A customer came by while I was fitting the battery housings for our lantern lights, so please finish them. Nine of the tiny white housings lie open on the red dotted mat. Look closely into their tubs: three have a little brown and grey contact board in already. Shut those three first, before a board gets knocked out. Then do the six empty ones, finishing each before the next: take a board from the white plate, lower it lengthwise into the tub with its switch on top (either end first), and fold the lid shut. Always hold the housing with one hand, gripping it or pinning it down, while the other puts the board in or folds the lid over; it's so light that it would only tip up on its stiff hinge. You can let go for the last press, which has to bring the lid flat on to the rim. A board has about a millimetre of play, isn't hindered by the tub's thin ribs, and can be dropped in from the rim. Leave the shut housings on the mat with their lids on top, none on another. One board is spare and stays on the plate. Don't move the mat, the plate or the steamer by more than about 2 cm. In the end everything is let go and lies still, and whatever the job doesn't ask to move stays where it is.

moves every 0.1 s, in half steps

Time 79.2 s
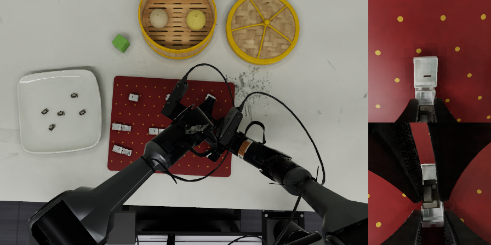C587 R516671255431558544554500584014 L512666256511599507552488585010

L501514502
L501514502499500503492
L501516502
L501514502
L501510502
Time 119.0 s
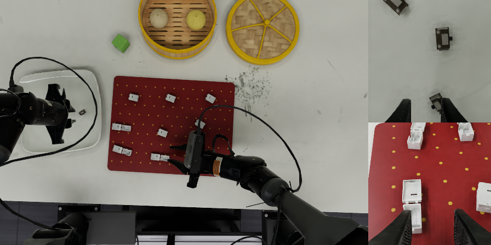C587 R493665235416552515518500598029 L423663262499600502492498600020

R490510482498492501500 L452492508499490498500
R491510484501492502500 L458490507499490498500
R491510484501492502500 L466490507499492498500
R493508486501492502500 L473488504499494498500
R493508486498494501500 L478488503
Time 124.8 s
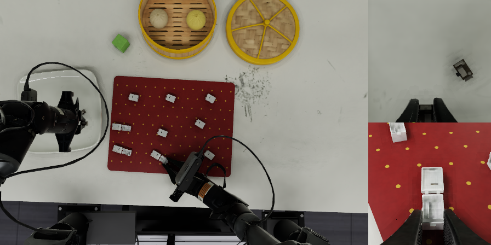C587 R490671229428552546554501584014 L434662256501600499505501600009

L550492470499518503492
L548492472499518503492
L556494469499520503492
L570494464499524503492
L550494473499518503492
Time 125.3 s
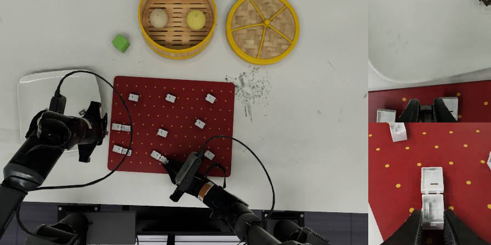C587 R490671229428552546554501584014 L448662250501600499520501598009

L548492474501518504492
L556492472501520504492
L568492465499524503492
L548492474499518503492
L550490478499518503492
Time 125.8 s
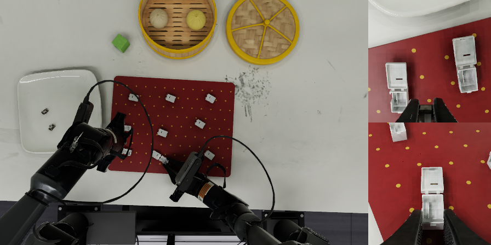C587 R490671229428552546554501584014 L460661243500600498534502594009

L559490476499520503492
L572490470499524503492
L550492478501518504492
L550494478502516503492
L556496476501516502492
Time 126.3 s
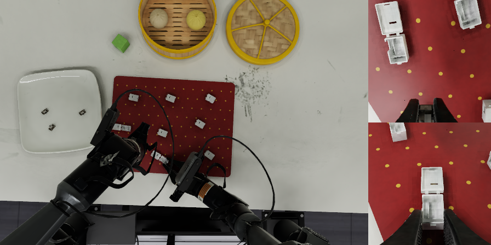C587 R490671229428552546554501584014 L473661238499600498547502588009

L562496474501518502492
L542496483501512502492
L534500486501506502492
L530502487503504501492
L531502486
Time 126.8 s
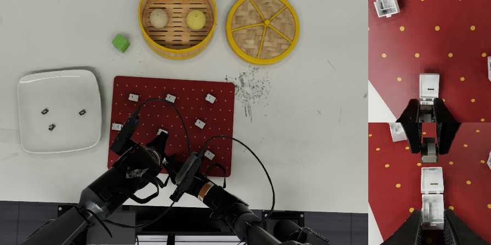C587 R490671229428552546554501584014 L482661233499600498553503585009

L529502490504504499492
L522500497
L516504501
L512506504
L511508505
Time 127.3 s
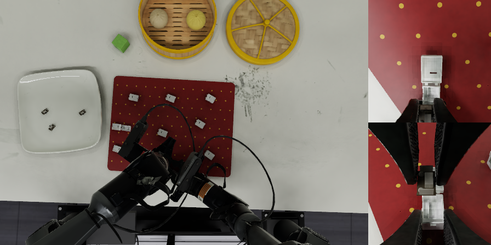C587 R490671229428552546554501584014 L485663230499600498554503584009

L506510505
L502512506
L498510508
L497508507
L496506505
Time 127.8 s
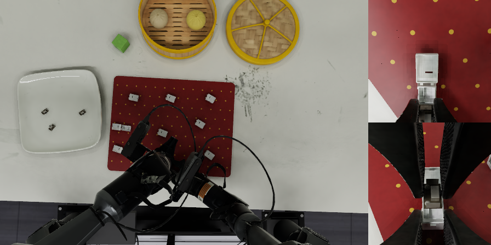C587 R490671229428552546554501584014 L486665230500600498554502584010

L496504505
L493504505
L496502505
L496502505
L496500505
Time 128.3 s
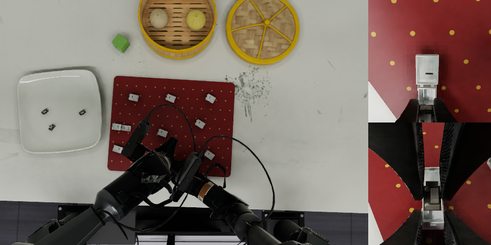C587 R490671229428552546554501584015 L486665230499600498554502584010

L496500505
L496500505
hold
hold
hold
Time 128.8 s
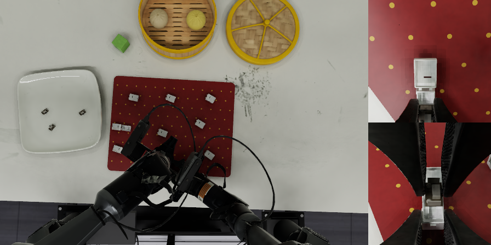C587 R490671229428552546554501584015 L486665231499600499554501584010

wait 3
L502500499
hold
L502506499
L502512499498500501492
L502516499
L502518499497502502492
L502512499
L500512500
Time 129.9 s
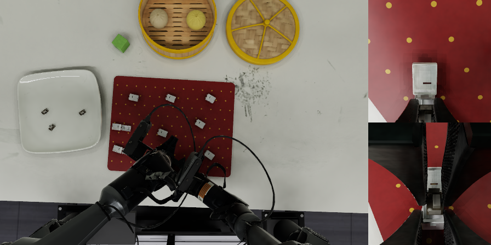C587 R490671229428552546554501584015 L486668231497600498554503584010

L502510499
L502510499498500501492
L500510500
L500506500
L502504499
L500504500
L500504500
L500504500
L502504499
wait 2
L499500498
L499496498
L499486498501500497492
L501476497
L501472497502500496492
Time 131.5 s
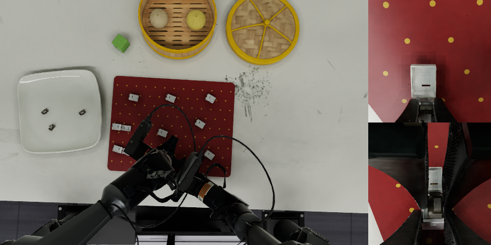C587 R490671229428552546554501584015 L486669231497600498554503584010

L501468497504500495492
L501474497
L501482497
L501494497500502500492
L499500496
L501506497498502501492
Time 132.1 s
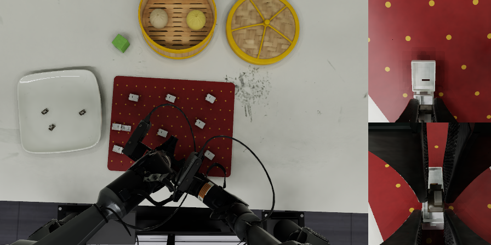C587 R490671229428552546554501584014 L486667231498600499554501584010

L501512497
L502508499
L502506499498500501492
L502506499
L502506499
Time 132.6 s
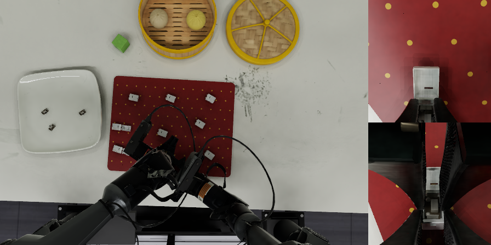C587 R490671229428552546554501584014 L486670231496600498554504584010

L504502499
L503500501
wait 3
L502500499500500500514
L502500499500500500508
L502500499500500500505
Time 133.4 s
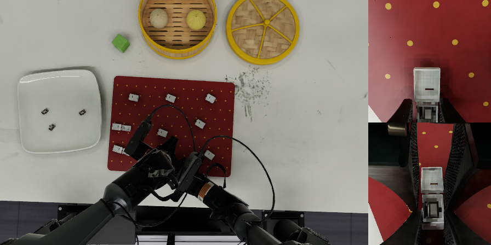C587 R490671229428552546554501584014 L486670231496600497555504584018

hold
hold
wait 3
L504486502502500496500
L508474504504500492500
L507468507505500489500
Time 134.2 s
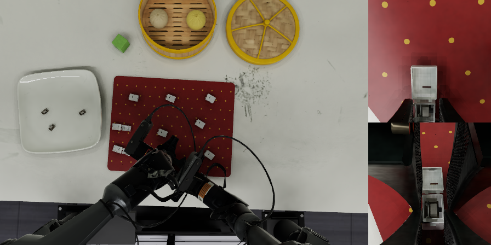C587 R490671229428552546554501584014 L486669231498600499555502584018

L506464508507500488500
L495476511499500484483
L485488510491500480483
L476498511486498476500
L475500513484500472500
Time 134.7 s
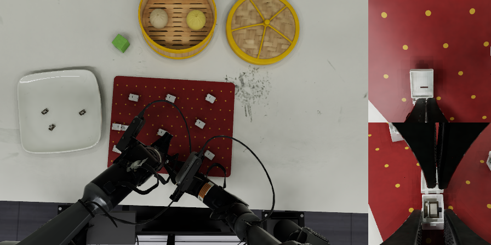C587 R490671229428552546554501584014 L484666233509599495555500583000

L475498513484500472500
L476498514482500471500
L476498514482500471500
L475498513482500471500
L478500510485500474500
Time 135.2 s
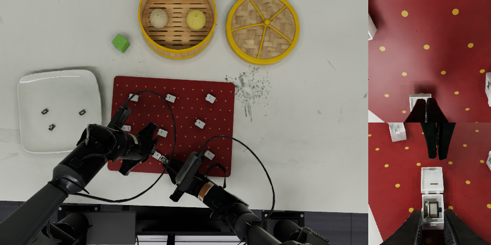C587 R490671229428552546554501584014 L479667237528595484554498584000

L481504504484500477500
L489504498487500485500
L495508493489502491500
R500498500 L502512492490500492500
L502510492492500496500
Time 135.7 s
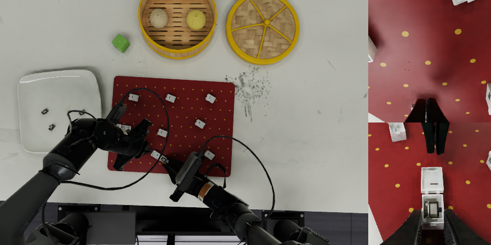C587 R490671229428552546554501584014 L477668238536591479555498583000

R500492500 L502512492494500495500
R501486502 L503512493495498496500
R501486502 L502512496495498496500
R500488500 L502510499
R500490500 L502508499
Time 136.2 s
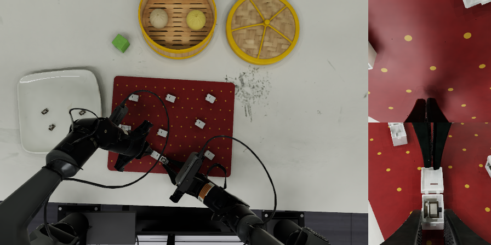C587 R490670229428552546554501584014 L477670236537590476556499583000

R500492500 L500504500
R498494501
hold
hold
R499496503
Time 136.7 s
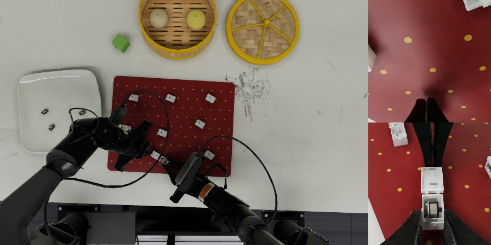C587 R490669229428553546554501584014 L478670237538589476555499584000

R499496503
R498496501
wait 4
L505502497
L508502494
L513502491
L518500488
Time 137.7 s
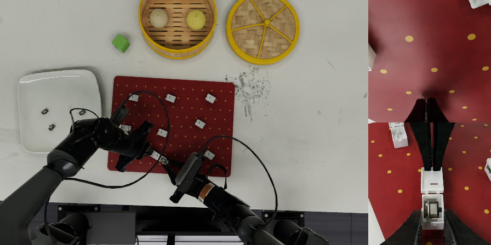C587 R490669229428552546554501584014 L478671236538589476555499584000

L516498489
L512496492
L507488495
L507480495
R498500501 L508474494
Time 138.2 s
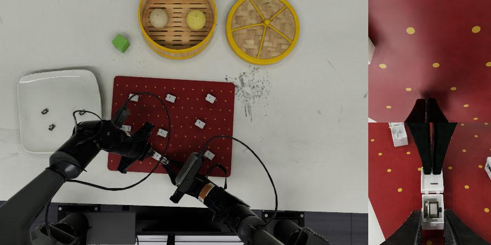C587 R490669229428553545554501584014 L479671235538589477553499585000

R498502501 L508470494
R498506501 L513472491503502505500
R499510503 L516474489507504510500
R499514503 L520478486512504518500
R497512502 L521484485517502525500
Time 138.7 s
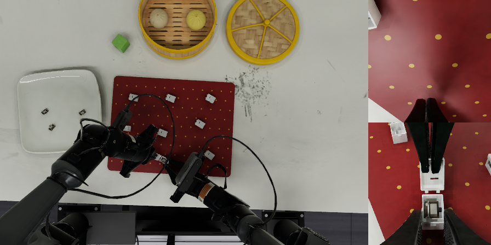C587 R490670229428552546554501584014 L481667233532592479554501584000

R498512501 L522486490520500530500
R500512500 L522486497524500532500
R500510500 L523486499525500529500
R502510499 L525488497524500525500
R502508499 L524494496521500520500
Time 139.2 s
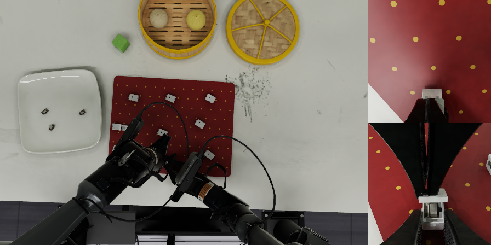C587 R490671229428552546554500584014 L485667230512599491554501584000

R500508500 L524500496517500518500
R500506500 L518498498514500517500
R500504500 L514494500514500517500
L507490500509500513500
L506490501507500510500
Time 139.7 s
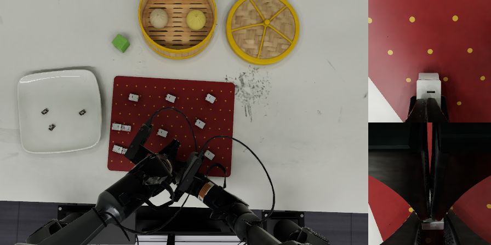C587 R490671229428552546554500584014 L489667229502600498554500584000

L502492503505500507500
L502494503
R502500499500500500516 L501498504
R503498498500500500516 L501500504
R513490494500500500512 L502508503
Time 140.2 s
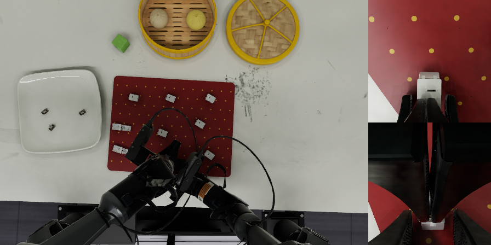C587 R490671229428552546554500584028 L489667228501600498553501585000

R518482490 L502512503
R519480489 L503512505
R518480488 L502512503
R518486488 L502510503
R518488488 L502508503
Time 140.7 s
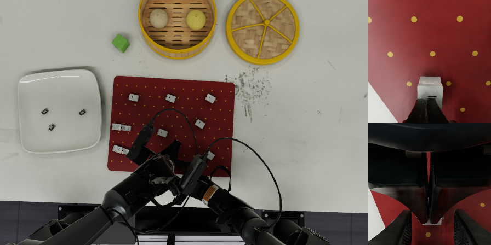C587 R492668227427551546554500584029 L489669228500600498553502585000

R518488488 L501508504
R516488489 L501506504
R516490489 L499506503
R516490489 L501506504
R513494491 L501506504
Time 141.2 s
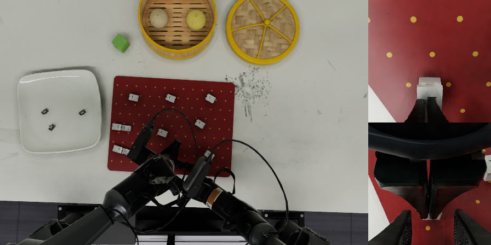C587 R494665226427551546554501584029 L489669228500600498553502585000

R510496493 L501506504
R507500493 L499506503
R508500494 L499506503
R508500494 L501504502
R508500494 L499504503
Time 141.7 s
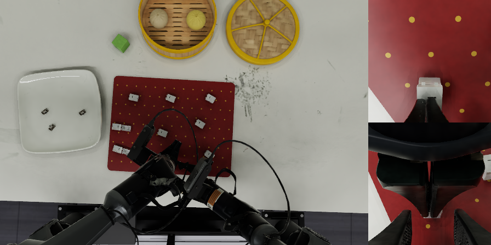C587 R495665226427551546554501584029 L489669228500600499554501584000

R505500494 L499506503
R503500498 L501506502
L499504503
L499504503
L501504502
L502496503503502498500
L505486507505502494500
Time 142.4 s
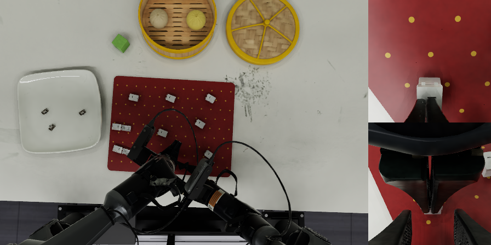C587 R495665225428552546554501584029 L489669228500600499554501584000

L508472509508502490500
L511458509510500486500
R487496502500496500500 L485458517509492489521
R473492506500494500500 L459468526505484494521
R447488515500488500500 L434478531503476498515
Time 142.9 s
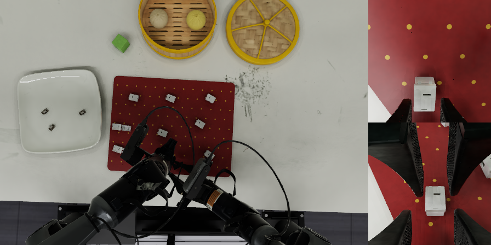C587 R493665226427552544552500585029 L486665231505600503550495587020

R427484521501482502500 L422482534502470499500
R418486525501480502500 L419480534502468499500
R417500523498480501500 L418480537502468499500
R418510522497480499500 L418480537499468498500
R418516522497480499500 L417482535499468498500
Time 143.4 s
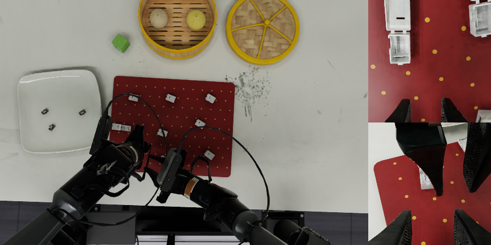C587 R477662230421551535540500592029 L469663239504600505529494596021

R427518521498482497500 L417482531499468498500
R435522518499484498500 L417482528497468499500
R442524518497486499500 L418482525497468499500
R459522514497490499500 L418484525497470499500
R474518511497494499500 L418486525497470499500
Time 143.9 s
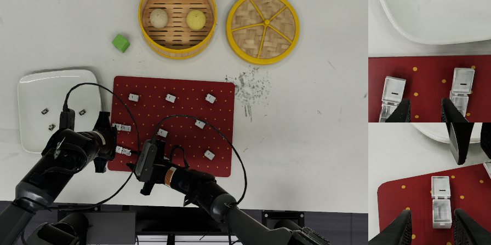C587 R465665233418551526530500595029 L452662246502600505506495600021

R482514510 L419486527497470499500
R488510508 L419488527497468499500
R493508507 L420488528499468498500
R497508507 L421490530499468498500
R498508504 L422494532498470497500
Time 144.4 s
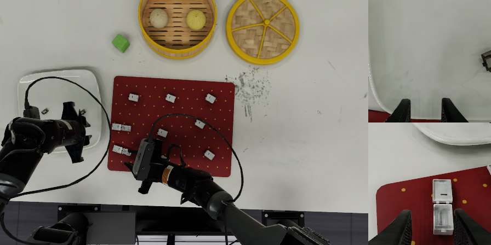C587 R463666233418551525529500596029 L434661252501600504483496599021

R496508505 L421494533496470498500
R498506504 L421496533499470498500
R498502504 L421496533499468498500
L419496531499468498500
L422494532499468498500
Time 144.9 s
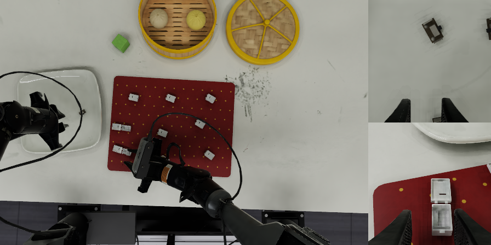C587 R463667234418551525529500596029 L417663258500600503462497592021

L449492521499480498500
L455492519499482498500
L458494517499482498500
L456494518499482498500
L461492517499482498500
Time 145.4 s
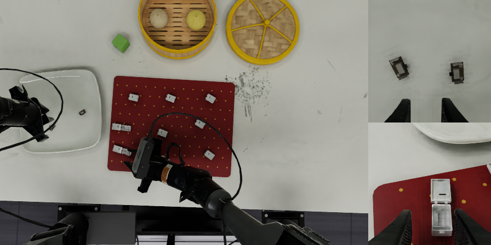C587 R463667234418551525529500596029 L407663262499600502451498587021

L469492514499486498500
L474490511499488498500
L480490509499490498500
L481490508499490498500
L483490507499490498500
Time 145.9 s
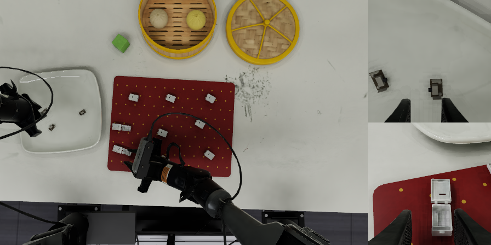C587 R463667234418551525529500596029 L402664264500600501445499584021

L483492507500490500500
L485490506500492500500
L489490505500494500500
L493490505
L497490502
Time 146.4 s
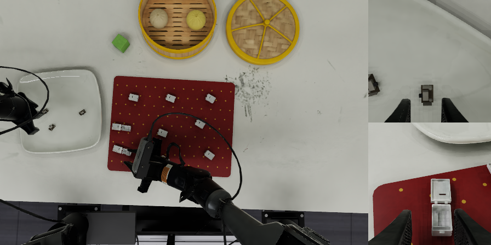C587 R463667234418551525529500596029 L400664265500600501442499582021

L498490501
L498488501
L498488501
L498490501
L500494500
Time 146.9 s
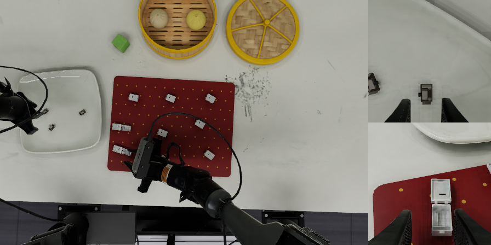C587 R463667234418551525529500596029 L400663265500600500442500581021

L500496500
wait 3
R501504504 L500508500
R500510507500502500500 L500518500
R502518511500504500500 L498534501
R501522512500506500500 L500546500
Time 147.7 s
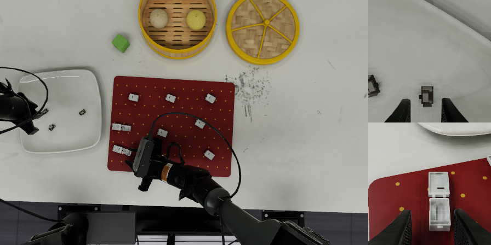C587 R463670234419553525530501595029 L400665265500600500441500581021

R498516511 L500546500
R497508509 L500540500
R496500505 L500528500
R496494505 L502520499
R498494504 L501514497
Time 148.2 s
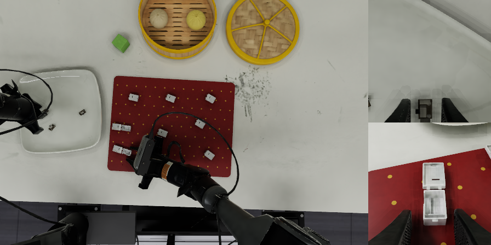C587 R463672235420553526531501595029 L400669265500600501441499581021

R498494504 L501512497
R498494504 L501512497
R498494501 L501512497
R498496501501500502479 L501510497
R500498500501500502479 L502506499
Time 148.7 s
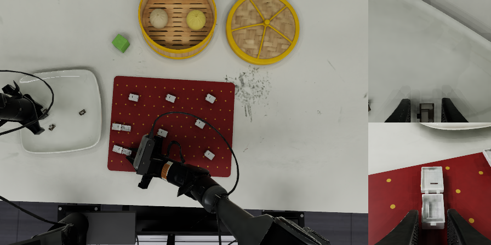C587 R463671235419552527532500595017 L400671265500600500441500581021

R500500500500500500489
R500500500500500500494
R502502499500500500494
R502502499500500500494
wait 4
L500500500500498500479
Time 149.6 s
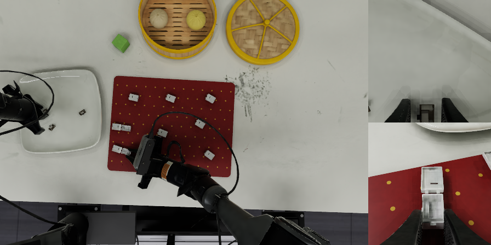C587 R463671235419551527532500595014 L400671265500600500441500581015

L500500500500500500479
L500500500500500500492
L500500500500500500492
L500500500500500500492
L502490499
L502478499
L523462487500512500492
L542444481500522500492
L541452482500522500492
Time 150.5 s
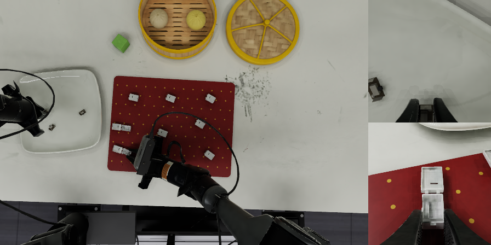C587 R463671235419552527532500595014 L403666264500600501445499584009

L552464474497528499492
L564474466497534499492
L561476465497532499492
L566482465498536501492
L569488462498538501492
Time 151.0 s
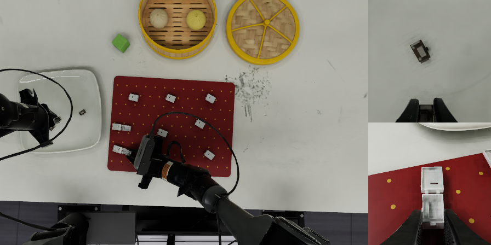C587 R463671235419552527532500595015 L415662258500600500464500593009

L561492468498534501492
L562492467498536501492
L567492466498538501492
L557494470498534501492
L561494468499536503492
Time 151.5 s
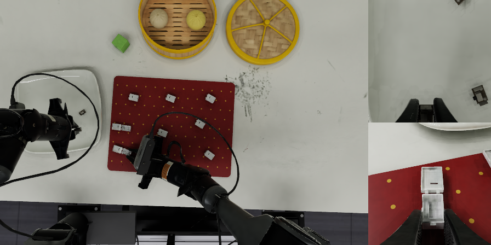C587 R463671235419552527532500595015 L429661251500600498487502599009

L566492465499540503492
L556492469501534502492
L558492468501536502492
L563492464500538500492
L555492470498534501492
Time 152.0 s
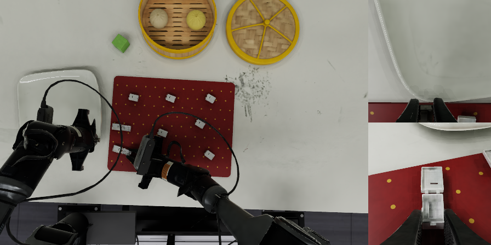C587 R463671235419552527532500595015 L442661245499600497511503599009

L559494469501532502492
L561494468501530502492
L553494471501526502492
L546498478503518501492
L538500481504512499492
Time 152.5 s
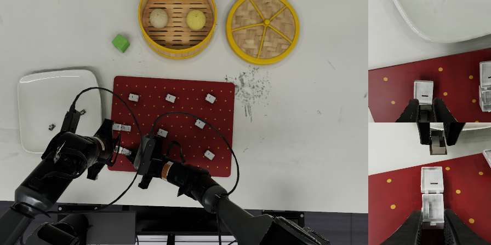C587 R463671235419552527532500595015 L453661239499600497529503596009

L534502486506508498492
L529502490505506497492
L519498496505504497492
L513502498
L512506497
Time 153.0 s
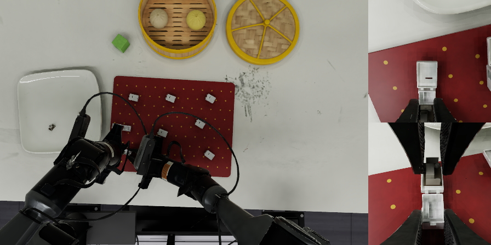C587 R463671235419552527532500595015 L457662237500600499532501595009

L511508498
L507512500
L504516499
L502512499
L502510499
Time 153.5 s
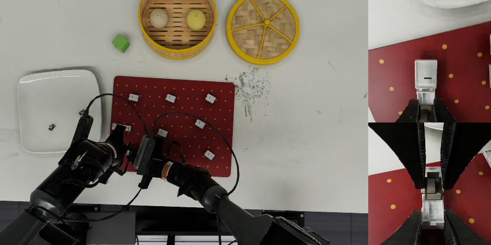C587 R463671235419552527532500595015 L458664237500600499531500595009

L503506501
L503506501
L502504499
hold
hold
